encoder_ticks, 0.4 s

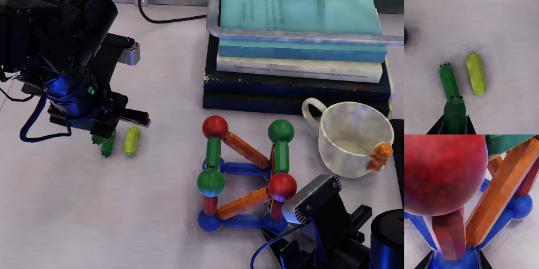R joints 24 106 16 68 -21 -9, 302 -92 19, 62 68 -38, 74 -67 0, 34. L joints -21 106 80 -42 -3 -6, 400 152 71, 32 -10 -94, -26 -97 1, 16. Camera -41 -26 609, 63 6 -77, 10 -100 0
2322,3250,2226,2818,1814,1950,34,1808,3256,2960,1575,2015,1981,16

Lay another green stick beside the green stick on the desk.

2322,3250,2226,2818,1814,1950,0,1857,3308,2930,1650,1962,1855,0
